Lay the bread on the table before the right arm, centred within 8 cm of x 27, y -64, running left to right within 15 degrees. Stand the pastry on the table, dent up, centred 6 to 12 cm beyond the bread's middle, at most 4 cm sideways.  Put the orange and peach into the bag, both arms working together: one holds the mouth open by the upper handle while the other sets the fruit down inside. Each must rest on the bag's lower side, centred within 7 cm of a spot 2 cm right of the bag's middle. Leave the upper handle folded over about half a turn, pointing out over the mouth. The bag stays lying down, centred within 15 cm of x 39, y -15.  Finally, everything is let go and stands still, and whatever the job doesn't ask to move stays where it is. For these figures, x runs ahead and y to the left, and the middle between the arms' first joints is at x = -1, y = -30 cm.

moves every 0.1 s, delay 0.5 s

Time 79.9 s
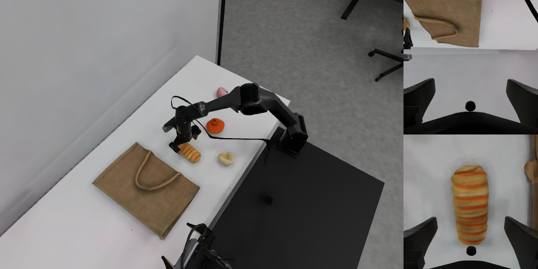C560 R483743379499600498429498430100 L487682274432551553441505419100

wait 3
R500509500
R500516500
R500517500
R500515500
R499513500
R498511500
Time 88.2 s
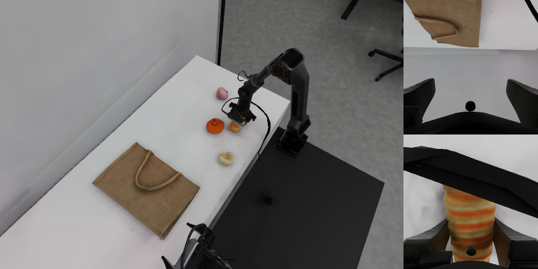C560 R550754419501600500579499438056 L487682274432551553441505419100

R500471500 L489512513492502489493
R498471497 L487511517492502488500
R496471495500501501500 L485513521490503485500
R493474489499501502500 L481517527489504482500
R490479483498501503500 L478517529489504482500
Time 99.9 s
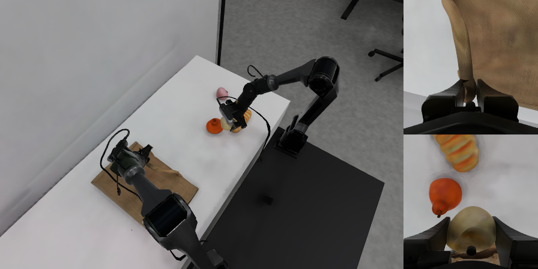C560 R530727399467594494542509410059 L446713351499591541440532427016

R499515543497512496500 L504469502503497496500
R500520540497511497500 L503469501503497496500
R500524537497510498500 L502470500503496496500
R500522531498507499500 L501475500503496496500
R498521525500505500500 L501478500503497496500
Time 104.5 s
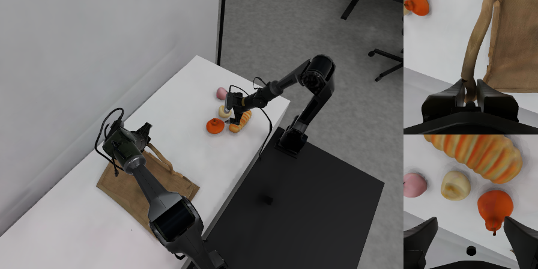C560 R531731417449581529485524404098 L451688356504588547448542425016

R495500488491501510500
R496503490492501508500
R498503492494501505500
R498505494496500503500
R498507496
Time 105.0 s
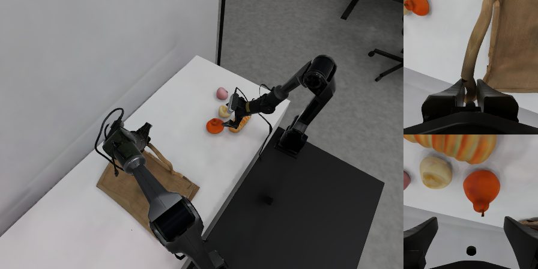C560 R528728411433570524476510404098 L451688356504588547448542425016

R498509496
R498507497
R499504497
R500501498
R500500498
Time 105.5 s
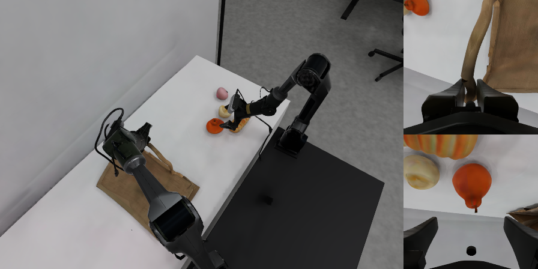C560 R526729409427565520473500404098 L451688356504588547448542425016

R500501497
R500501497
R501501498
R501501498
R501501498
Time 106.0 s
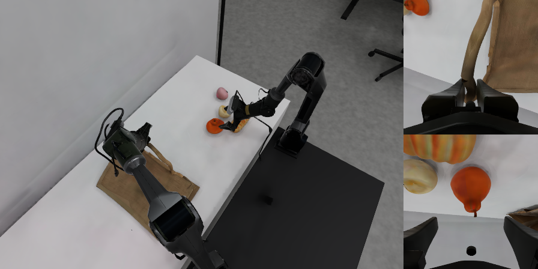C560 R526731409427565520473499404098 L451688356504588547448542425016

hold
hold
hold
hold
hold
R495512501
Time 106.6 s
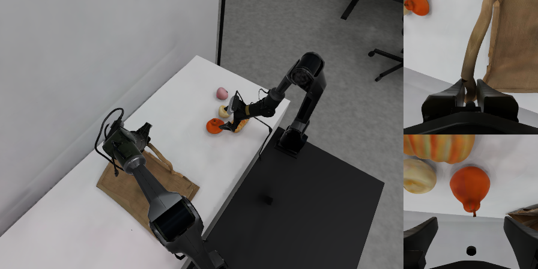C560 R526731408427565520473499404098 L451688356504588547448542425016

R490523502
R485530504
R482528507
R482520508
R484515508
R486512507
R487511506
R489509505
R491505504
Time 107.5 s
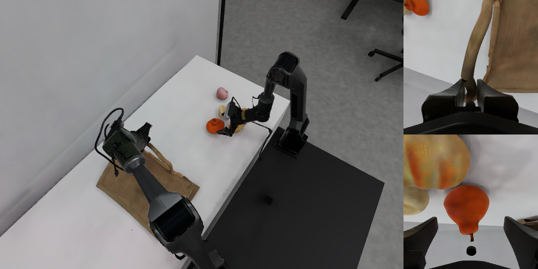C560 R523742408428567518474498404098 L451688356504588547448542425016

R492503504
R492503504
R491504505
R491505505
R491505504
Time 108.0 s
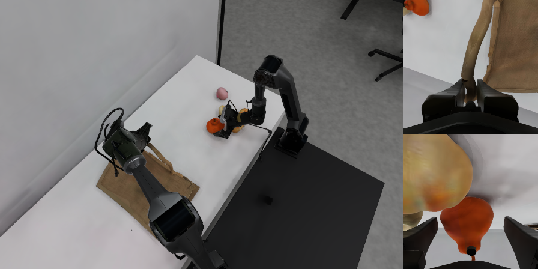C560 R520748409428567519474499404098 L451688356504588547448542425016

R493503504
R494500503
R495498504
R495497504
R494497504
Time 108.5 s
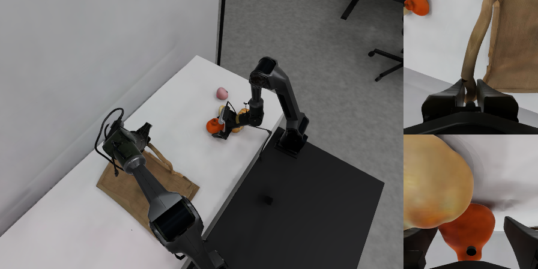C560 R518751410428567519474499404098 L451688356504588547448542425016

R495497503
R496498503
R498499502
hold
hold
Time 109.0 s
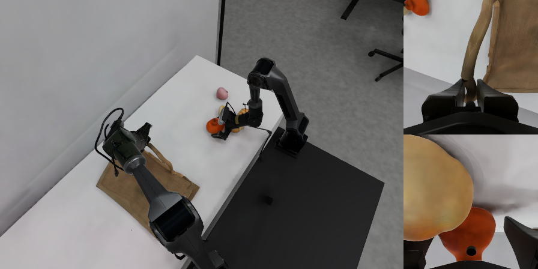C560 R518752410428566519474499404098 L451688356504588547448542425016

hold
hold
R500499500500500500465
R500499499500500500465
R500500500500500500479
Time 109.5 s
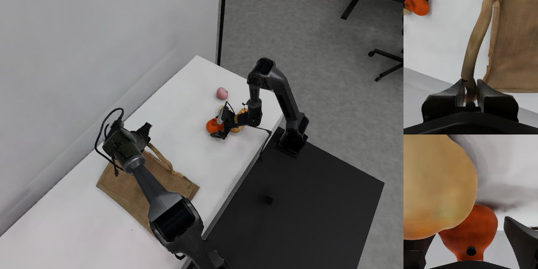C560 R517752410427566519474499404098 L451688356504588547448542425016

R500500500500500500491
R500499500500500500491
R500500500500500500490
R499488499500499500505
R498477498
R493473491498495502500
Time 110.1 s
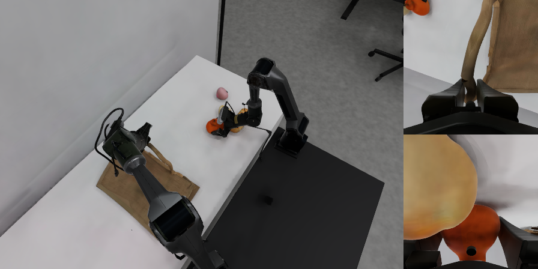C560 R517752410427565519474499404074 L451688356504588547448542425016

R489476482496491502500
R482485471495485503500
R475489466495482504500
R478493472496484504500
R477495471496483505500
R475498468495482506500
R480500473496485504500
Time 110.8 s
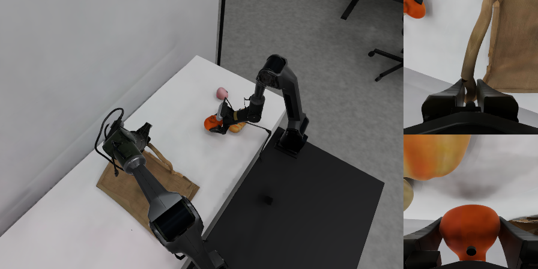C560 R513743409424563515479498402074 L451688356504588547448542425016

R478499470495483505500
R475498468495481506500
R480498473496484505500
R479498471496483506500
R477498468496481507500
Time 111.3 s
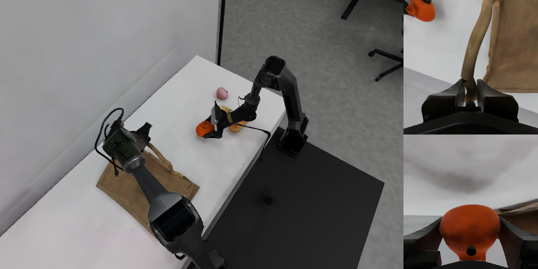C560 R503741398419558494502492400074 L451688356504588547448542425016

R482498474497485505500
R481498472497483506500
R478498469497480506500
R474498464498477508500
R474497462499475508500
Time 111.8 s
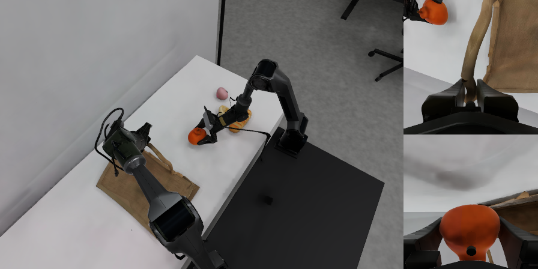C560 R494740388418551473524489404074 L451688356504588547448542425016

R475498462500475509500
R475498462500475508500
R475501462499481507500
R475502462498486506500
R475504462497489506500
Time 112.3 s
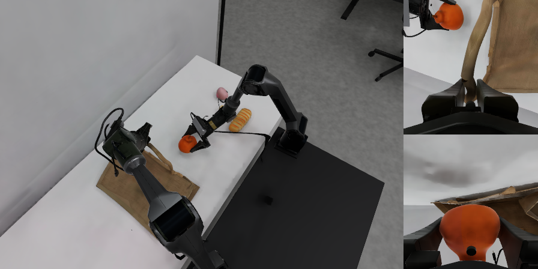C560 R483740377423542452549491414074 L451688356504588547448542425016

R483503473498493504500
R483502474497496503500
R479502471497498502500
R476502472496499502500
R477501473496500501500
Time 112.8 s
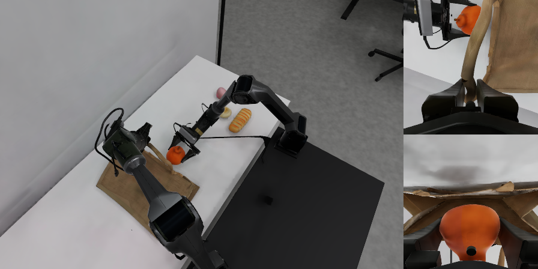C560 R471740362435534432572499430074 L451688356504588547448542425016

R480502479
R482503484
R487503490
R489504493
R490504494
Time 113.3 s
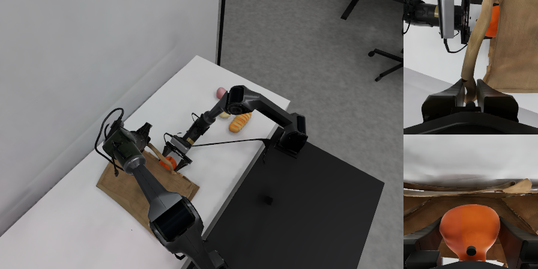C560 R462741350438528427576501435074 L451688356504588547448542425016

R491505494499502499500
R492504494
R494503495
R494504496
R494506497
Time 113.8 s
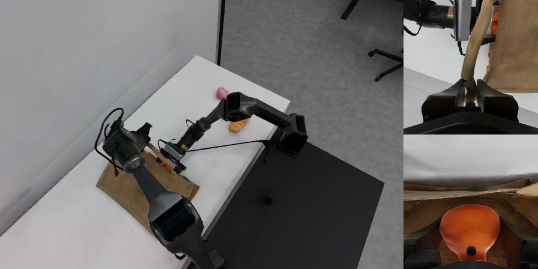C560 R457741344438527427576500435074 L451688356504588547448542425016

R494507497
R496506498
R497504500
R497502501
R497501501
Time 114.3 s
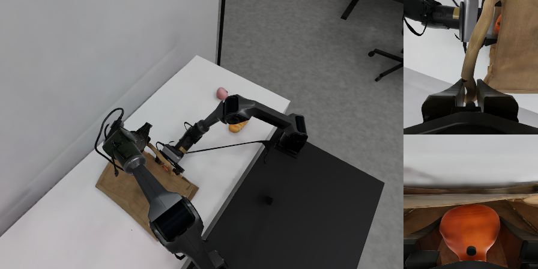C560 R455743342437527427576500435074 L451688356504588547448542425016

R498501501
R498501501
R498501501
hold
hold
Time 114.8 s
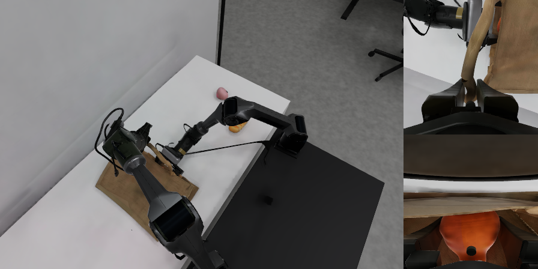C560 R454744341437527427576500435074 L451688356504588547448542425016

hold
hold
R500500500500500501514
R500500500500500501514
R510499511500500500508
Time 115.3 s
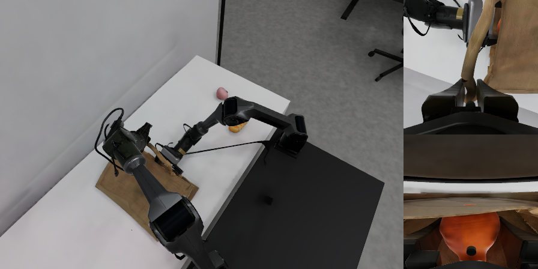C560 R454745341437527428575499434074 L451688356504588547448542425016

R520498522
R521498521
R523493527502499500500
R526490529504498499500
R531488532505498498500
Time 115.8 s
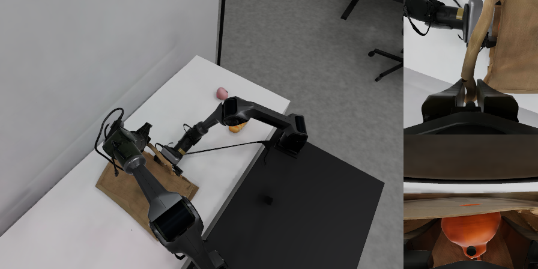C560 R454745341436527428575499434086 L451688356504588547448542425016

R523490523503498499500
R524491523503499498500
R527491525504500496500
R532490531505500495500
R523493524504500496500
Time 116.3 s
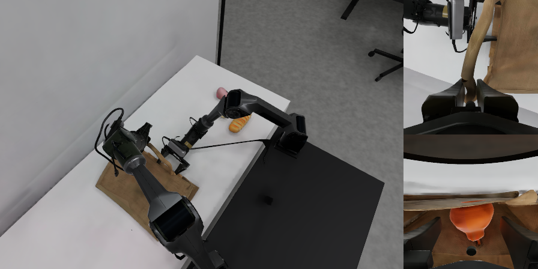C560 R462744351437531429574497433087 L451688356504588547448542425016

R522497526503503495500
R525499529502506494500
R529499536502508493500
R522499527502506495500
R522499528502507495500
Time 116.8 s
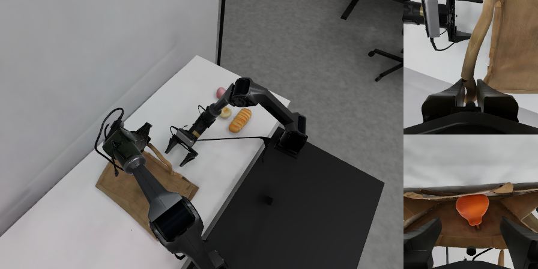C560 R471740361437536431573497432087 L451688356504588547448542425016

R524499530501508494500
R529500536501510493500
R522500527501507495500
R522500526501507496500
R525499529501509495500
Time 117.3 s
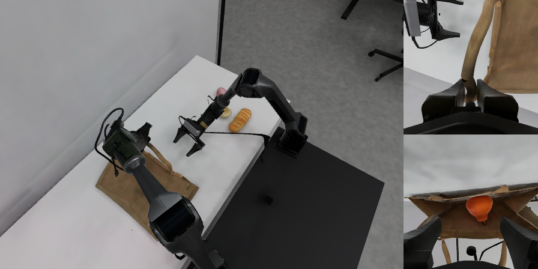C560 R478739373434542438566494425087 L451688356504588547448542425016

R529499535500511495500
R522500526500508496500
R522500525501508496500
R525500528501509496500
R529499534501511495500
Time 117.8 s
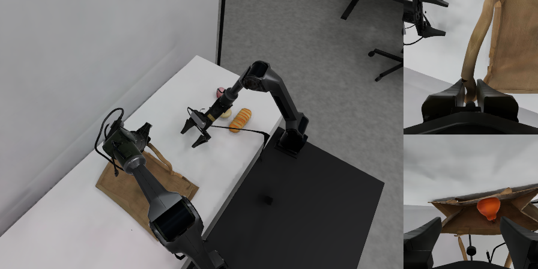C560 R486738385429546446556490418087 L451688356504588547448542425016

R523500525501508497500
R523500524501508497500
R525500526501509497500
R529499533501511496500
R522500524501507497500
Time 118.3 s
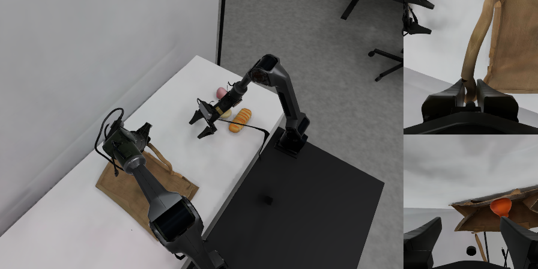C560 R493737397424549457542487410087 L451688356504588547448542425016

R523500523501507497500
R526500525501509497500
R530500531501511497500
R523500522501508497500
R522500523501508497500
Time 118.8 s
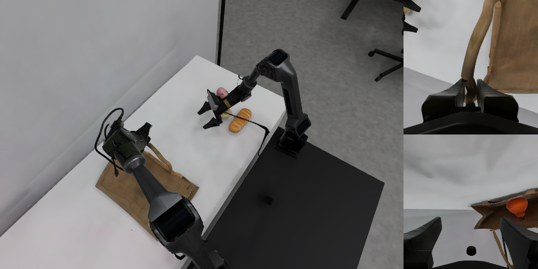C560 R501736410420552470527486405087 L451688356504588547448542425016

R525500525502509498500
R529500531502511497500
R523501521501508498500
R522500522502507498500
R524500525502508498500
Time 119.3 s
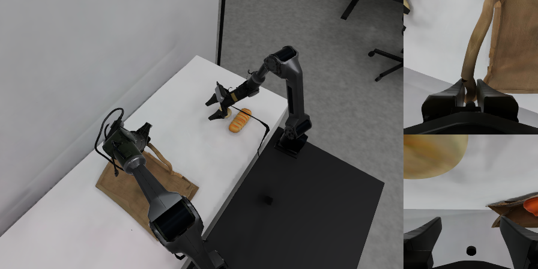C560 R509735422418554482514487402087 L451688356504588547448542425016

R528499531503510497500
R522500522503507498500
R521499523503507498500
R523498527504507498500
R526498533505509498500
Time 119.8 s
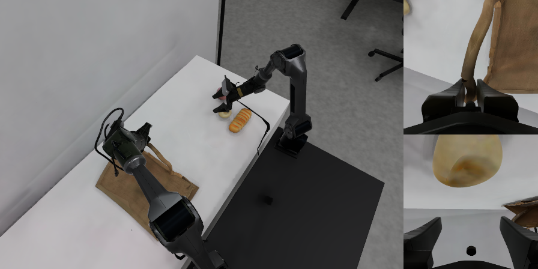C560 R517735434417555494500489401087 L451688356504588547448542425016

R520498525504506498500
R517499522504505498500
R516500520504504498500
R516501521504504498500
R515502518503504498500
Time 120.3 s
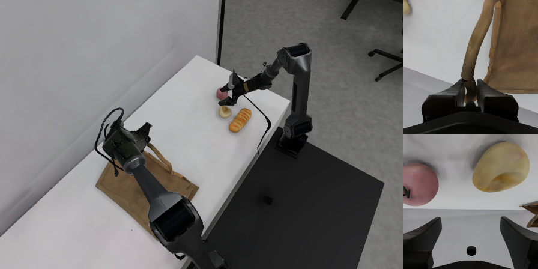C560 R525735445418557507486491401087 L451688356504588547448542425016

R511503512502502498500
R509507508501501498500
R507509507501501499500
R506510507
R505507505501501499500
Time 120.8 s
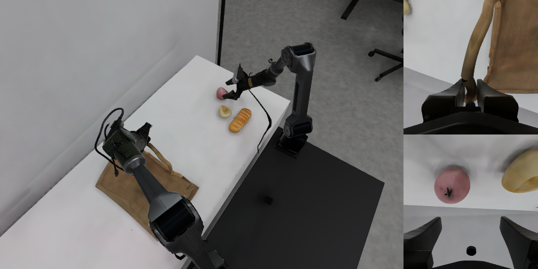C560 R531734455420557517477496403087 L451688356504588547448542425016

R503507504
R502508503
R501510503
R500509502
R501506501
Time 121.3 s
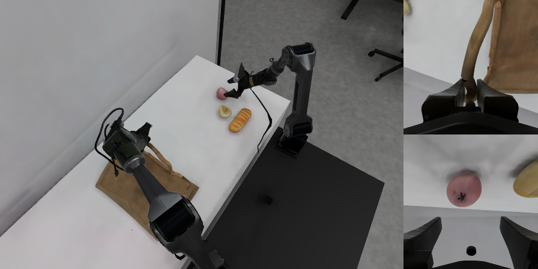C560 R533736459420558519475498403087 L451688356504588547448542425016

R501503500
R501502499
R501502499
R502502499
R501502499
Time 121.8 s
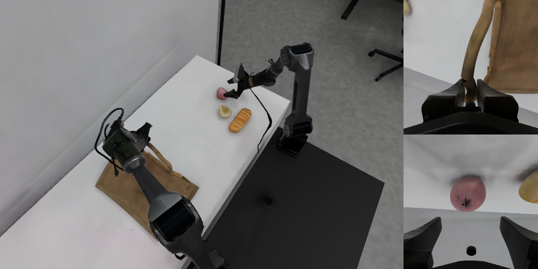C560 R533738461421558521474498404087 L451688356504588547448542425016

R501502498
R501501498
hold
hold
R496511500500500500512
R492520501500500500512
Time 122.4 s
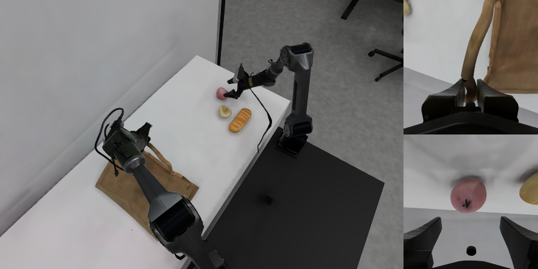C560 R533739461421558521474499403087 L451688356504588547448542425016

R491519502500500500506
R489515504
R489511505
R490510505
R491508504
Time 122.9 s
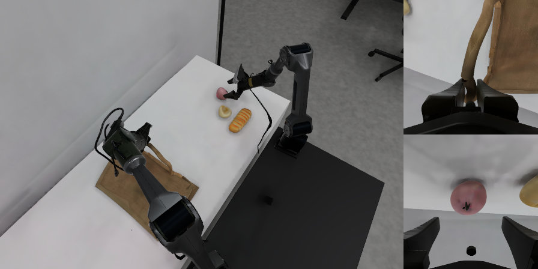C560 R533741461421558521474499404095 L451688356504588547448542425016

R493503503
R494502503
R493502503
R492503503
R492503502
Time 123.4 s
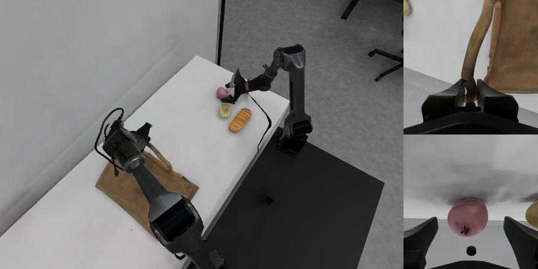C560 R531749461422559520473498404098 L451688356504588547448542425016

R492502502
R494500502
R495497502
R495496502
R495495502
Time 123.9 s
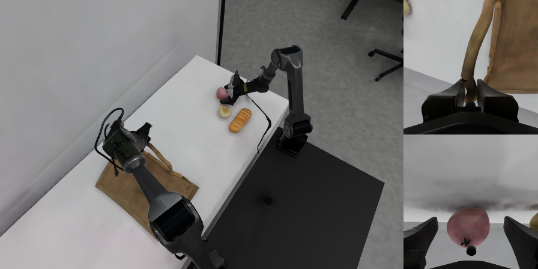C560 R530752462422560520473498404098 L451688356504588547448542425016

R495495502
R495496502
R496496502
R498498501
hold
hold
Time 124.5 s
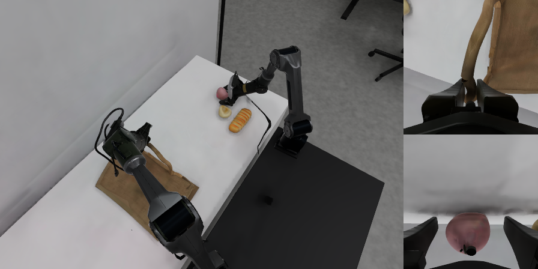C560 R529753462422560521473498404098 L451688356504588547448542425016

hold
R500500500500500500460
R500500500500500500460
R500500500500500500460
R500499500500500500478
